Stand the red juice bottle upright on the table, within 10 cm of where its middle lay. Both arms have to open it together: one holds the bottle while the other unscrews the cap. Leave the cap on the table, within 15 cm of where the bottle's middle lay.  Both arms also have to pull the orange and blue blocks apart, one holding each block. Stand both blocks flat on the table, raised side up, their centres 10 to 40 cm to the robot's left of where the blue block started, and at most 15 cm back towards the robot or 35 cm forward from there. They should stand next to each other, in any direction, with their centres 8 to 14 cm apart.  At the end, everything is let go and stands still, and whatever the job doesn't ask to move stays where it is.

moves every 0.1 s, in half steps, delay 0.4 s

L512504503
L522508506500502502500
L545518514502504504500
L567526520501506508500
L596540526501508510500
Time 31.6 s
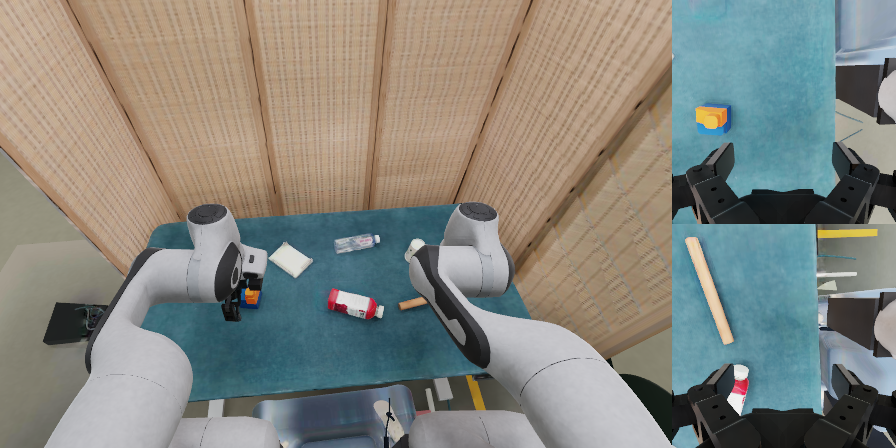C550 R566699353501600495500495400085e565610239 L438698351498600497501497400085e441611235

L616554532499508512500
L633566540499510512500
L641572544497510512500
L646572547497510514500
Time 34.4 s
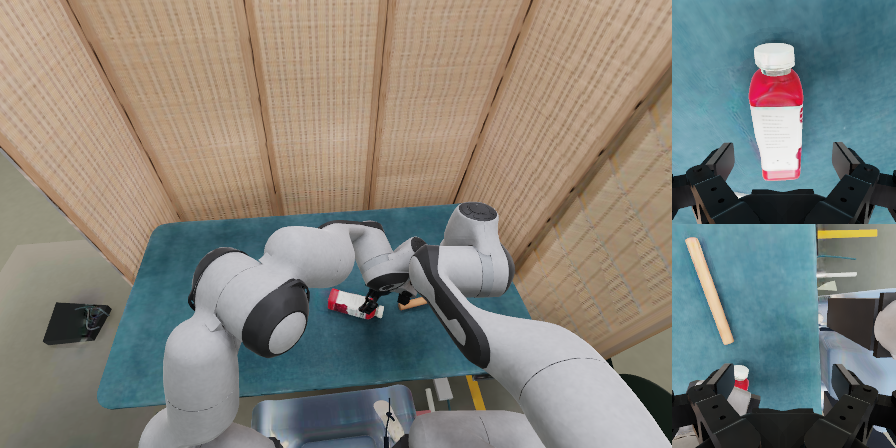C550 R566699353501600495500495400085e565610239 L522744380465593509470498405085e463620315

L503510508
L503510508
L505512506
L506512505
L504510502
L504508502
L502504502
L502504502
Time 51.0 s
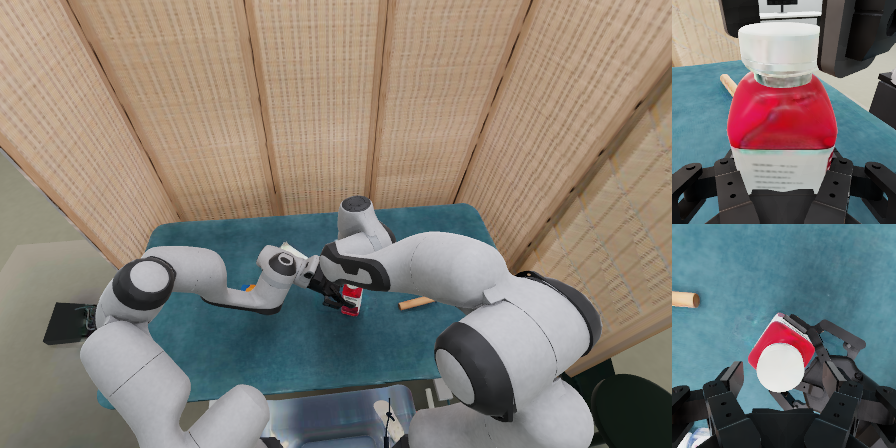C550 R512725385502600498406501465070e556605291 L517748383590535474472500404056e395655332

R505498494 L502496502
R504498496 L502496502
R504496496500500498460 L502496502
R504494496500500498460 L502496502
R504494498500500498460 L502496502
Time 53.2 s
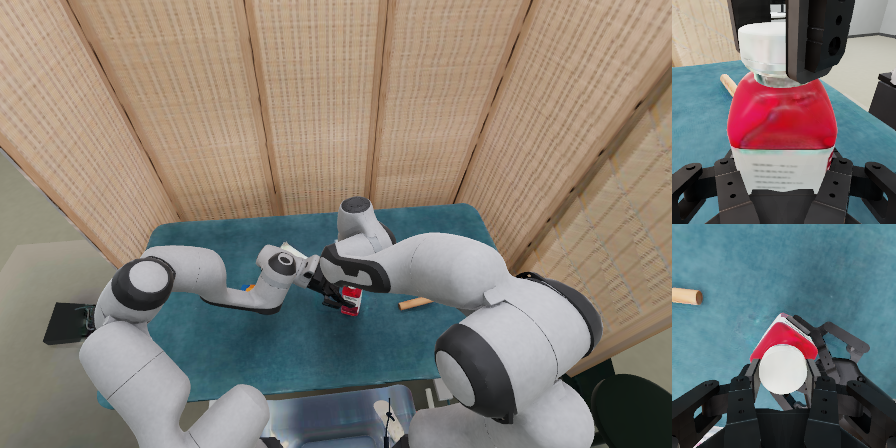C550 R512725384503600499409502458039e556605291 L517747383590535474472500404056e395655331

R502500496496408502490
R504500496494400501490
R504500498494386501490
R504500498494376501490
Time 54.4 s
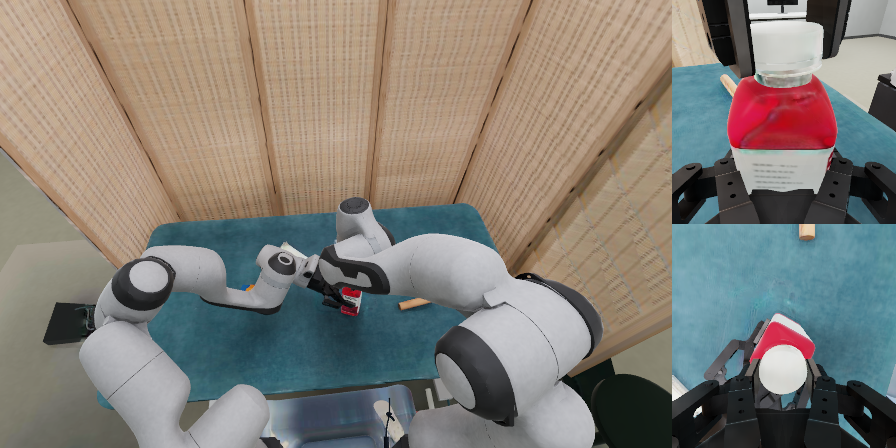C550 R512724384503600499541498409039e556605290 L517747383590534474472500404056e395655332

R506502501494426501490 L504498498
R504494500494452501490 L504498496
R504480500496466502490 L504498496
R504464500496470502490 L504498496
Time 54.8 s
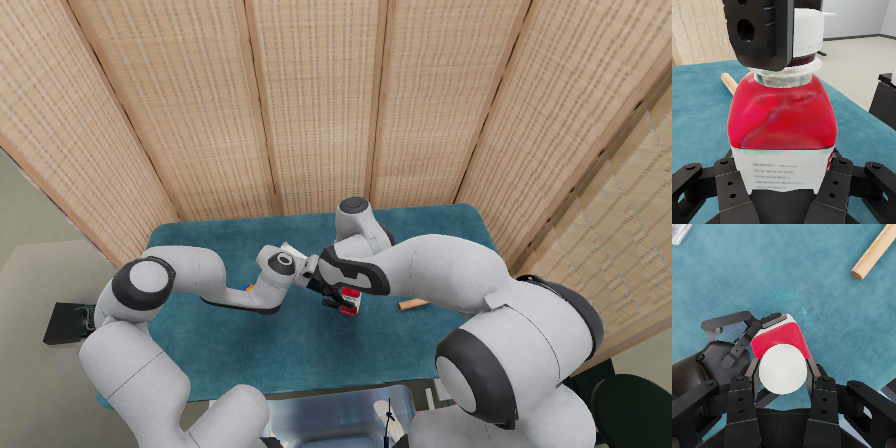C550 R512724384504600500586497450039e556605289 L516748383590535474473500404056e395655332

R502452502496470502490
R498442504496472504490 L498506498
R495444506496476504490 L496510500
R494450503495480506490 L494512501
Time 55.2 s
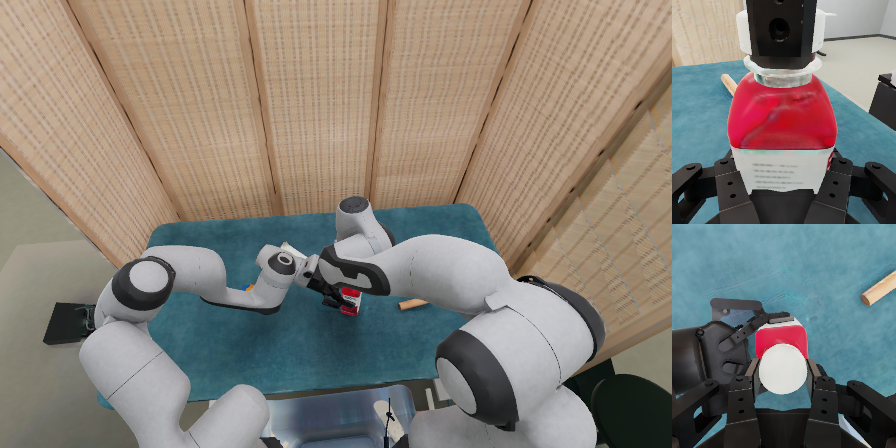C550 R512723384504600500595496468039e556605288 L517747383590534474472500404056e395655332

R492466499494484505490 L494512501
R490480495493490507490 L494512501
R488488495493492507490 L494512501
R489492493493494507490 L494512501
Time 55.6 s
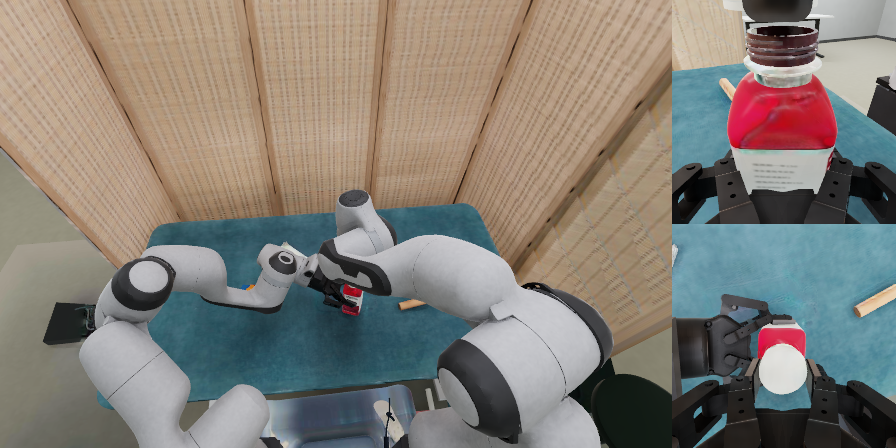C550 R513716385506600501597494478039e556604285 L518746383590534473471500404056e395655332

R489492493491494507490 L494512501
R489492493493494507490 L494512501
R488492495493494507490 L496510502
R488492495493494507490 L498508502
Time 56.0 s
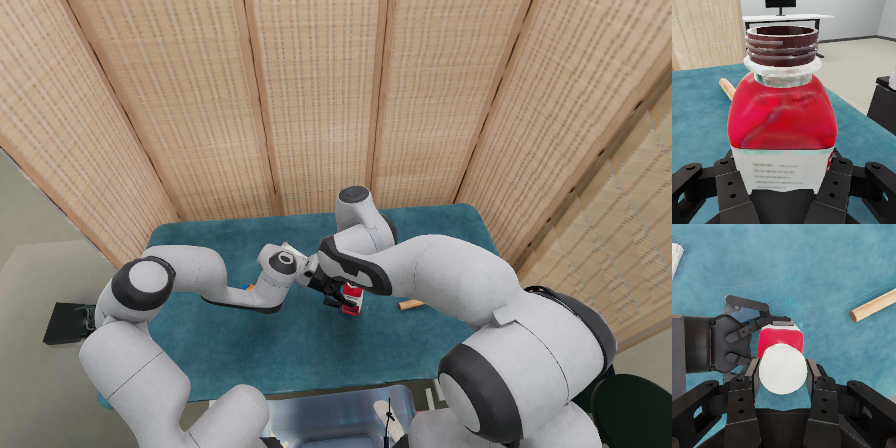C550 R513715385506600501598494480039e556604284 L518746383590534473471500404056e395655332

R488492495493494507490 L500504502
R488492495493494507490
R488492495493494507490
R488492495493494507490
R490490497493496507490
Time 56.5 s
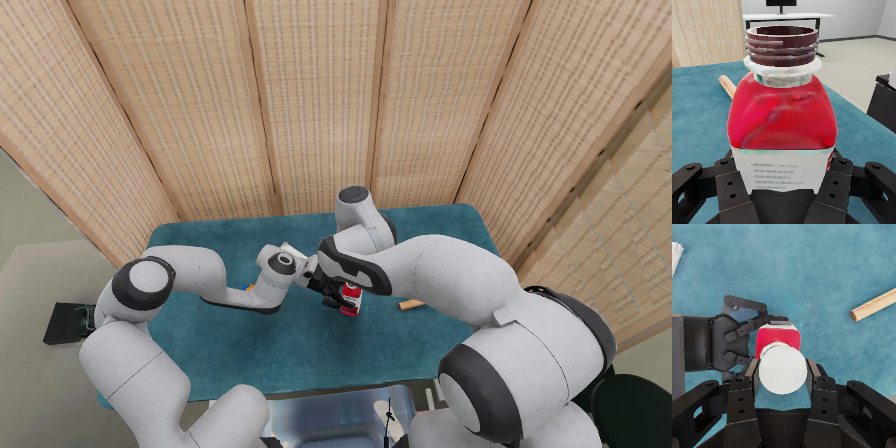C550 R513715385506600501598494481039e556604284 L517747383590534473472500404056e395655332

R494492499496498504490
R496496502
R498498500
hold
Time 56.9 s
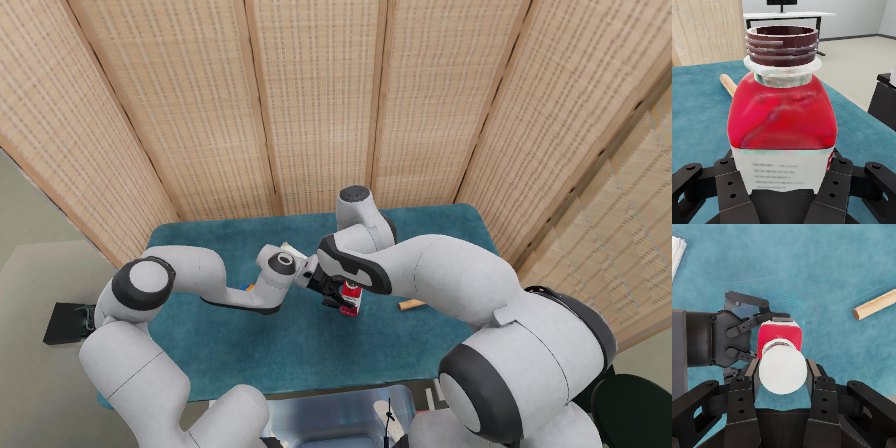C550 R512714384504600499598496482039e556604284 L517747383590535474472500404056e395655332

hold
hold
R504500496498502502490 L500500500498500500529
R509500491500506502490 L500500500498500500529
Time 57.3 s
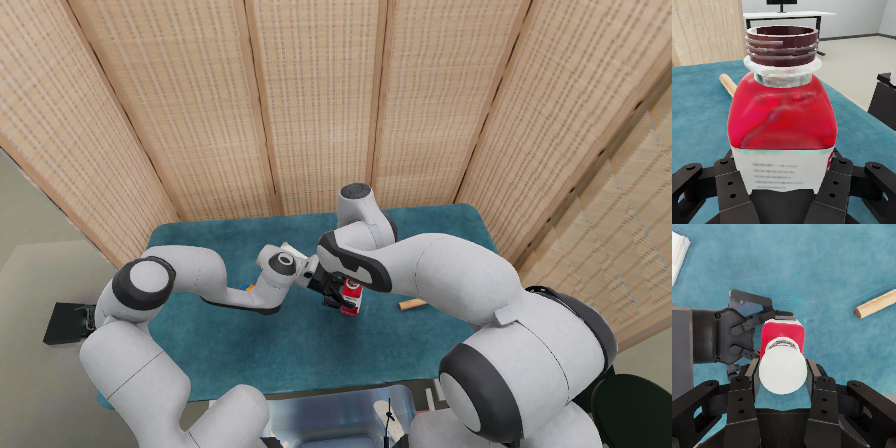C550 R512713384504600499598496482039e556604284 L517747383590535474472500404056e395655332

R524500482500516502490 L500500500498500500529
R535500471502524500490 L500500500498500500522
R554502455502536498490 L496506502498500500511
R569502442502546498490 L492508501
R580500433504554496490 L482504504
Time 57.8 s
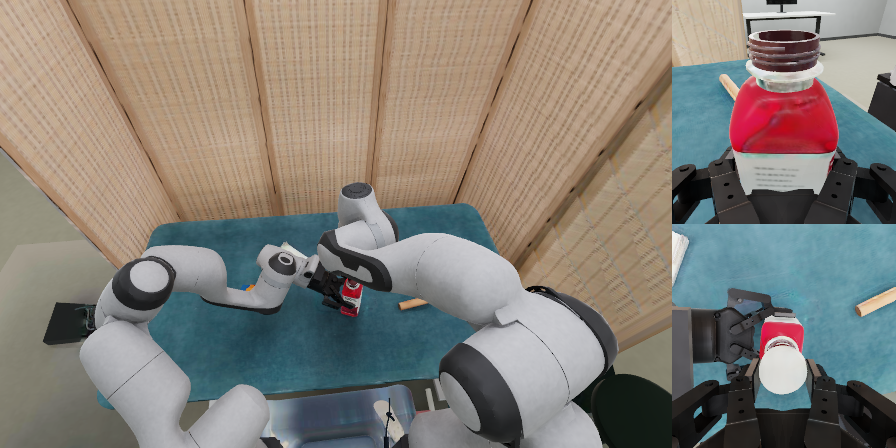C550 R512713384502600498598497480039e556604283 L518747383590534473472500404074e395655332

R589500427504558496490 L471500508
R593502426506560497490 L451492512
R593504426506562497490 L434486518
R584520433506562495490 L422482521
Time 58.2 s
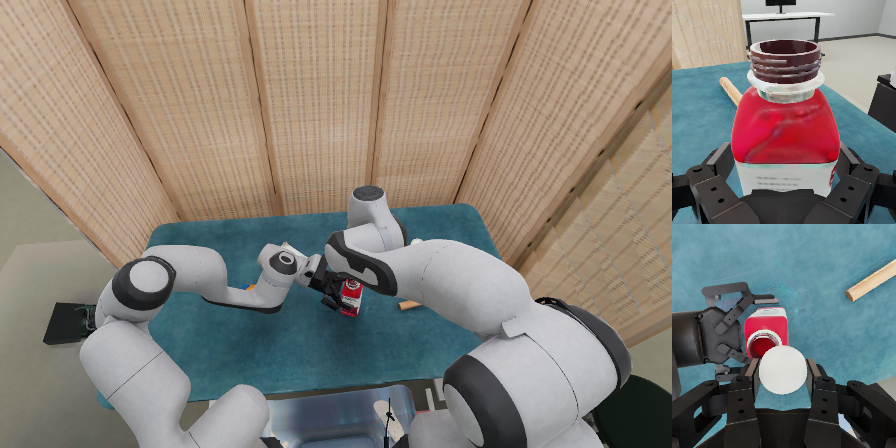C550 R519713379501600496593498464039e557604277 L518746383590534473471501404085e395654331

R575534440506562495490 L418482521
R556564457506562495490 L426484518
R543588472506564497490 L436488515499502506500
R527616484506564497490 L431488512499500510500
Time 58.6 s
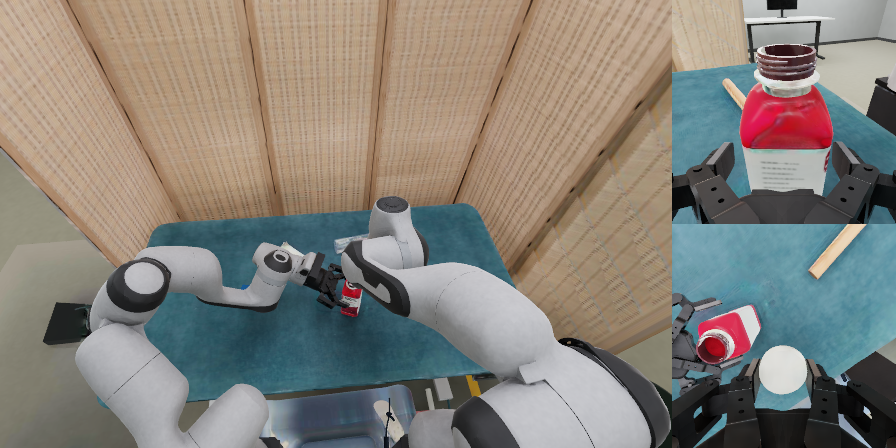C550 R531713369500600496580498439039e557604265 L512744385591532474472500404085e393653329

R519634492504562496490 L421486511499500512500
R508646499502562498490 L393482511500498518500
R502654502500560500490 L369478509502494524500
R497650506500558502490 L347476507501492530500
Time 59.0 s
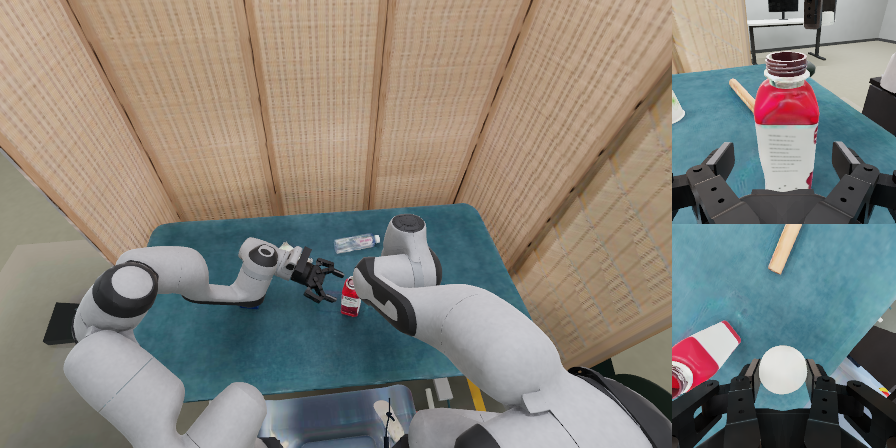C550 R538722363500600498558499419039e556604262 L502741388591532475473501404085e390650324

R497644506498554500490 L335474502503490536500
R497632506498544500490 L332474493503490538500
R494622505500536502490 L334476488503490540500
R490604505500524504490 L337480486503490540500
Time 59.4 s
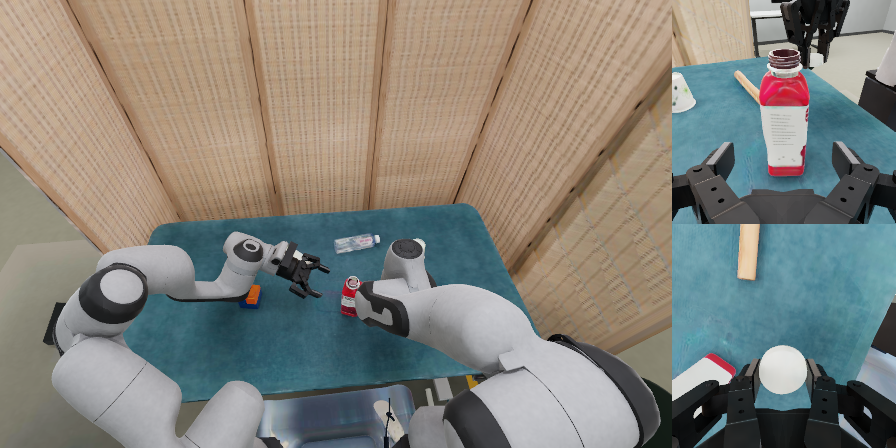C550 R539741362500600500532500405039e556604274 L487737391589539478476501403085e389642317

R485588507499516506490 L339484486503490540500
R485566509499510506490 L340494488503488540500
R483550513501506506490 L338504488501488538500
R481540510502504504490 L344522488501490534500
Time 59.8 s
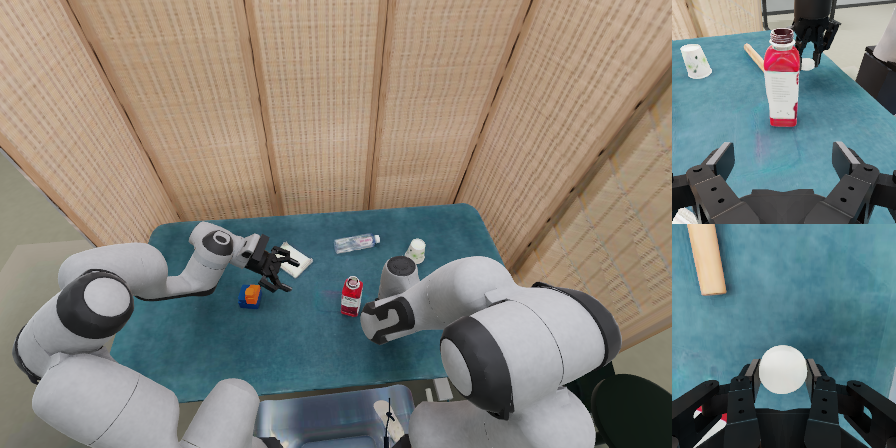C550 R541758362503600500513500401039e560606293 L462733393583553485481501402085e391631307

R479536508 L352534491501492530500
R479528506 L376542497502494522500
R479522506 L395544503502496518500
R480516504 L425540508503498512500
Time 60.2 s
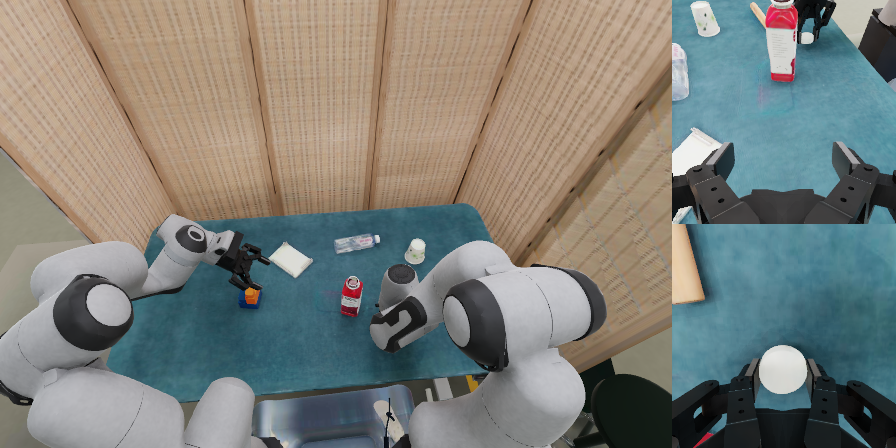C550 R541765363502600499510499400039e564609304 L438732392573568491488500401085e395623299

R482514504 L447536511505500508500
R484512503 L471526514506502505500
R486510503 L487518515506504503500
R488508503 L493512515
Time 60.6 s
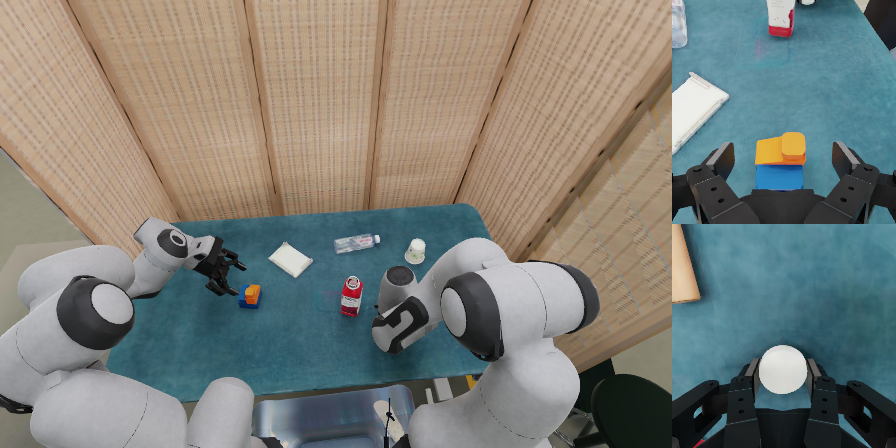C550 R541767363502600499510499400039e564610307 L421738390566575493492498400085e396621298

R488508503 L493510513
R488508501 L491510513
R488508501 L491510513
R488508501 L491510513
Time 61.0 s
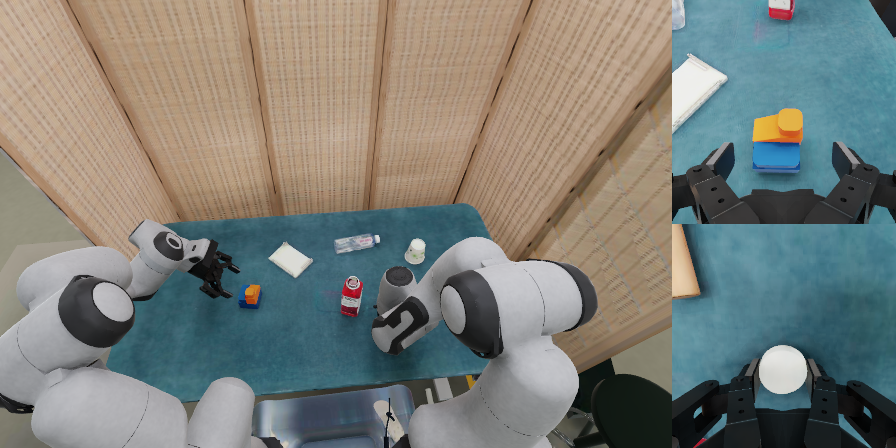C550 R540768363501600499510499400039e564611308 L419740390564577494493498400085e396622298

R488508501 L491510513
R488508501 L491510513
R490508501 L493510511
R492508501 L495508510
R496504502 L499506506
R496504502 L500504504
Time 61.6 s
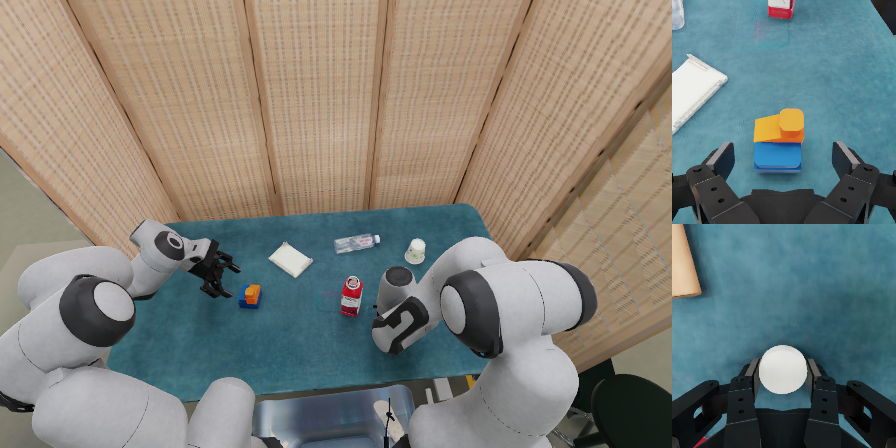C550 R540768363501600500509500400039e564611308 L418740391563577494492499400085e396622299

R496504502 L500502504
R496504502
R496504502
R496504502
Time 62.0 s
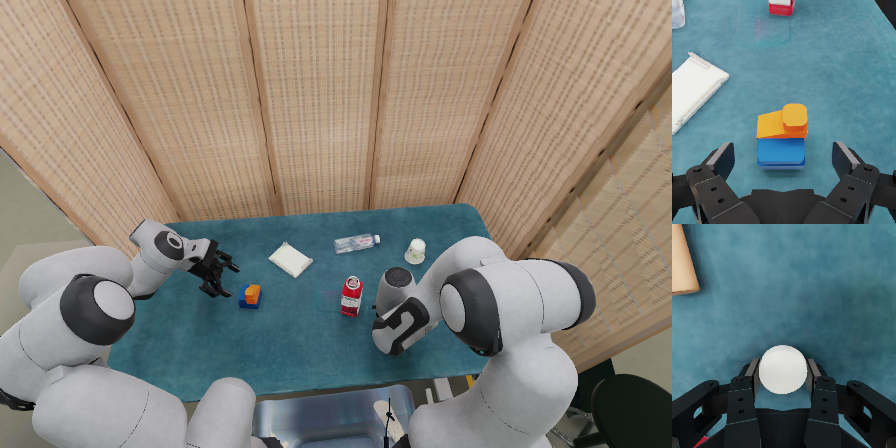C550 R539768363501600500509500400039e564611309 L418741392563577494491500400085e395623299

R496504502
R496504502
R496504502
R496504502
R496504502
R496504502
R496504502
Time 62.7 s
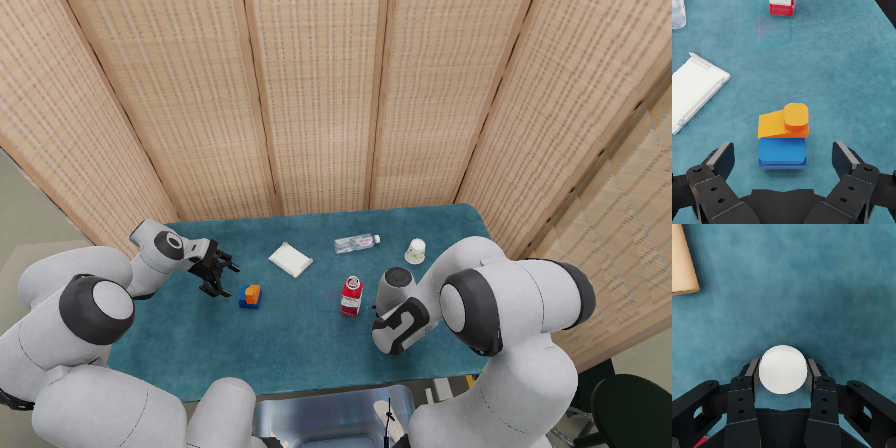C550 R539768363501600500509500400039e564611309 L417741392564577495491500400085e395623299

R496504502
R496504502500500502523
R496504502500500502523
R496504502500500502523
R496504502500500502518
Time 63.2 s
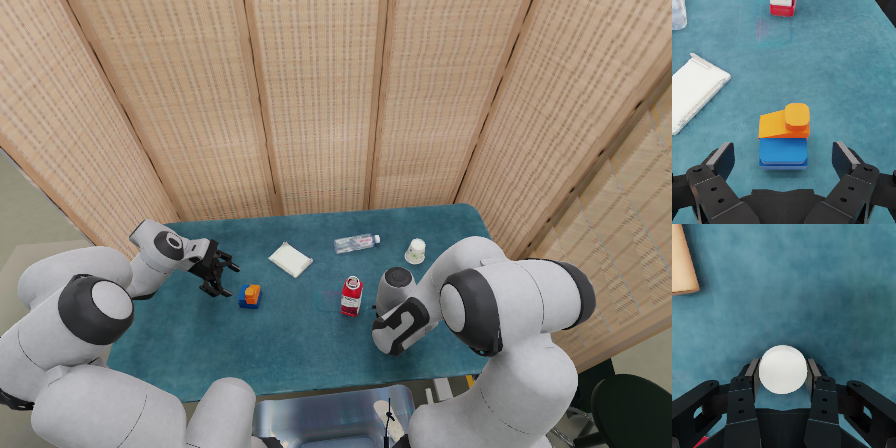C550 R539768363501600500509500400039e564611309 L417741392564577495491500400085e395623299

R498504502500500502506
hold
hold
hold
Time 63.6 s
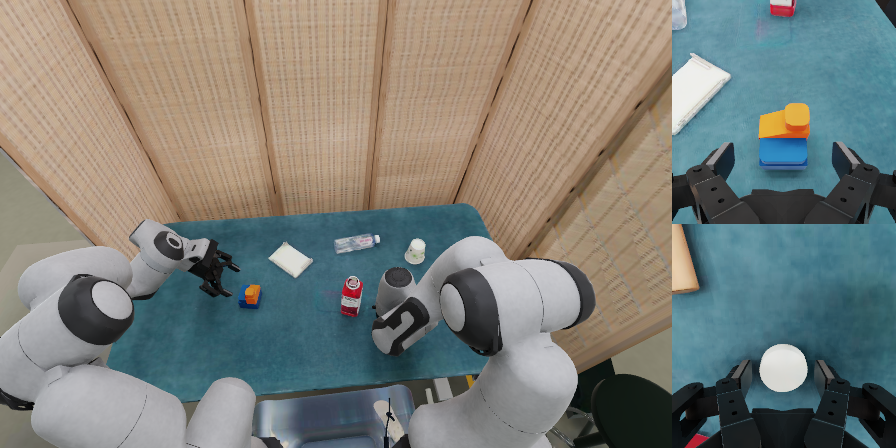C550 R539769363500600500509500400061e564611310 L417741392564577495491500400085e395623299

R504498500
R504498500
R504498500
R504498500
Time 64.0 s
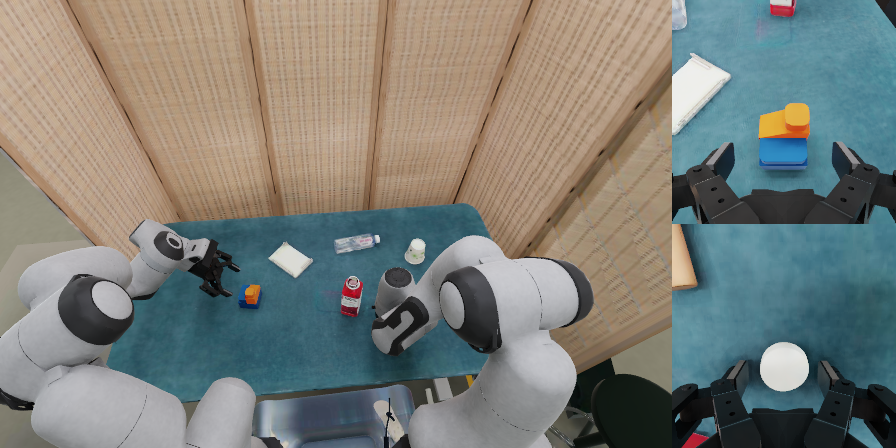C550 R538769363500600500509500400061e565612310 L417741392564577495491500400085e394624300

R504498500 L498510500
R504498500 L496522500
R502486500 L496542502
R502474498 L496560504500502498500
R500448498 L504570504
R504424496 L512574505
R511392493501496494500 L519568508
R517368489501496492500 L523562508
R519354484503494490500 L526554506
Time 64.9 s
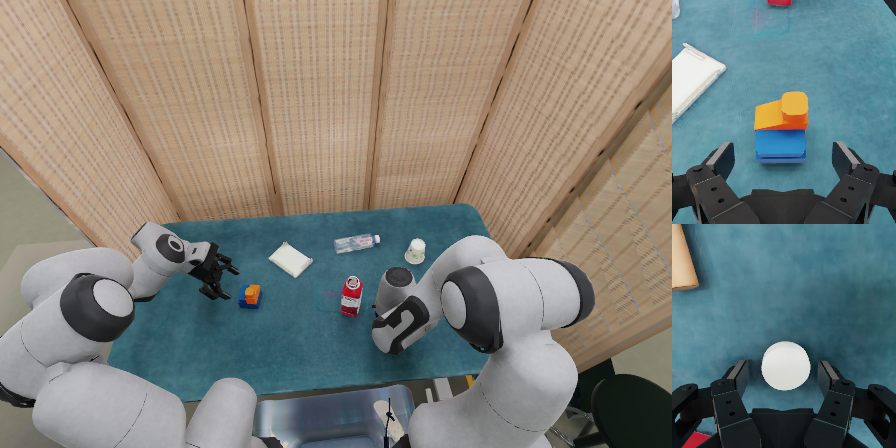C550 R537768364498600500507500400061e564611308 L416748391562578493490500401085e393626302

R518348479503494490500 L526550504
R499348470505496492500 L528544502
R475352460504498496500 L530542499
R441366445504502502500 L528538496
